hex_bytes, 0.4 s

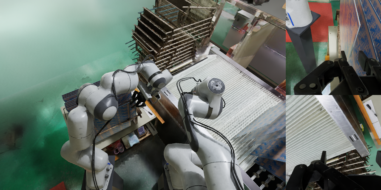R 298 796 537, 0 90 45, -100 -1 1, 88. L -79 929 555, -73 60 -33, -47 -9 88, 29. Camera 1362, 0 82 57, 100 0 0

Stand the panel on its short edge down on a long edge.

80080080080080080000281680E93181D7FF820AE6
